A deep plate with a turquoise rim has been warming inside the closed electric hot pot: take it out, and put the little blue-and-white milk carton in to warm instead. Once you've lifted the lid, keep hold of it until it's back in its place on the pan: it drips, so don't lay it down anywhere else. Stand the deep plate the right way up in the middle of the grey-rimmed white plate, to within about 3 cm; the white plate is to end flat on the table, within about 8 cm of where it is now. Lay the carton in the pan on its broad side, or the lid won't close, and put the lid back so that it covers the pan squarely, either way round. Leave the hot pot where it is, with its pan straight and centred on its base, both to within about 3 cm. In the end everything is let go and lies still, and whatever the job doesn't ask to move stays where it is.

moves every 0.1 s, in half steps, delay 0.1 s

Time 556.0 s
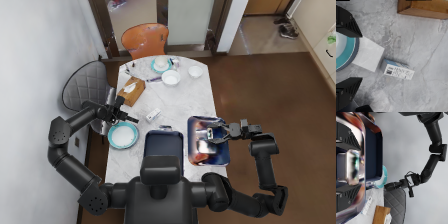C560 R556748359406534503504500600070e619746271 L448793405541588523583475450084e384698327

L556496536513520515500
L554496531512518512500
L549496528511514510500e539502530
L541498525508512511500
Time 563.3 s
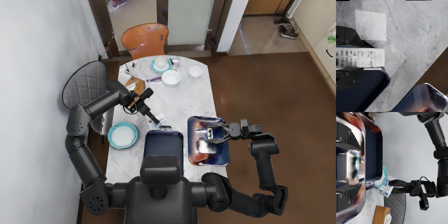C560 R556748359406534503504500600070e619746271 L486764385552585486549458423039e403690338

L515476456492506494490
L513484455493506492490
L516486439489506490490
L521486426486508491490
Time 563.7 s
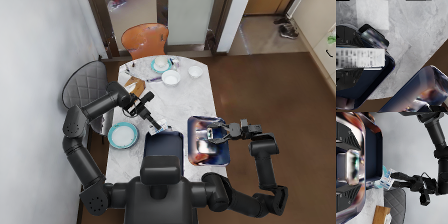C560 R556748359406534503504500600070e619746271 L490760372555580476542448425039e400690336

L512492452492506494490
L510496452492506494490e484520497
L515498438490506493490e479524497
L521498421486508491490
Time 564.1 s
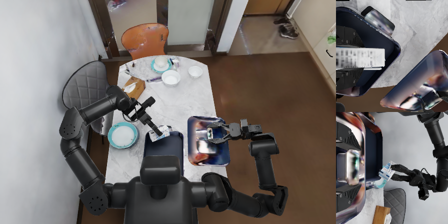C560 R556748359406534503504500600070e619746271 L492760363557576469538443427039e397692335

L514496449492506494490
L514502453492506494490
L517504442491506491490
L517510424488508492490
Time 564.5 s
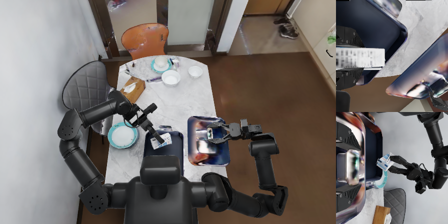C560 R556748359406534503504500600070e619746271 L495761351559571462532436430039e395695335

L511504450494506495490
L509518460492506494490
L509528462490504493490e493542505
L510532456487506494490e495546506
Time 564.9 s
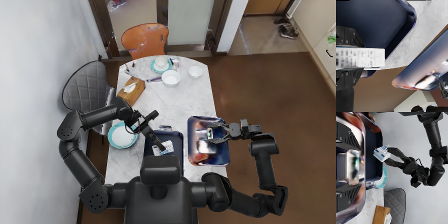C560 R556748359406534503504500600070e619746271 L497764341560567455526431432038e393699334

L510522465490506493490
L510512476494504495490
L505512485495502496490
L504514493
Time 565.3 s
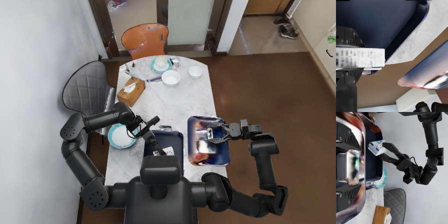C560 R556748359406534503504500600070e619746271 L498769336560562449522427436039e392706336

L503514495495502497490
L502512496
L502512496496502498490
L502510496
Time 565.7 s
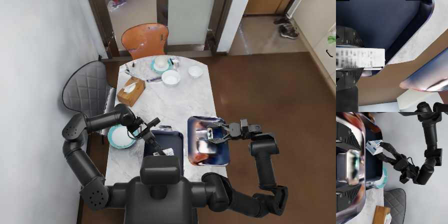C560 R556748359406534503504500600070e619746271 L498773335560560447520425437039e393708336

L504510497497500496490
L504506497
hold
hold
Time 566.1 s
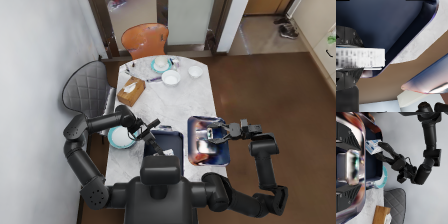C560 R556748359406534503504500600070e619746271 L499775334560559446519424438039e393710336

hold
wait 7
L500516500
L500530500
L498534499
